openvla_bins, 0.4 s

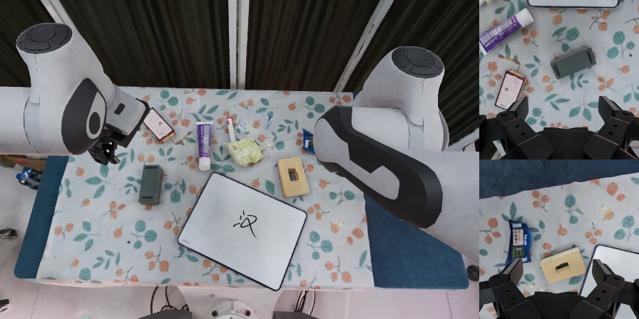R 242 -11 724, -1 38 92, -20 90 -38, 85. L -263 -37 706, -2 38 92, -39 85 -36, 85. Camera 853, 1 -38 -92

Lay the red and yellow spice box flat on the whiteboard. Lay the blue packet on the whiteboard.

127 108 171 128 131 136 255 130 104 167 128 138 151 255
